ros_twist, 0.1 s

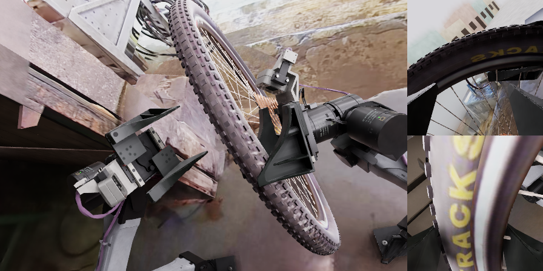R 90 -65 547, -25 86 44, 51 51 -69, 65. L 172 28 589, -17 -93 34, -72 -12 -69, 87. Camera -70 -179 968, 48 37 -80, -12 -87 -47

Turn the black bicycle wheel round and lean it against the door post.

right_twist: {linear: {x: -0.104, y: -0.038, z: -0.041}, angular: {x: 0.13, y: -0.19, z: -0.09}}
right_gripper: {position: 0.025}
left_twist: {linear: {x: 0.035, y: -0.045, z: 0.023}, angular: {x: -0.11, y: -0.29, z: -0.15}}
left_gripper: {position: 0.087}
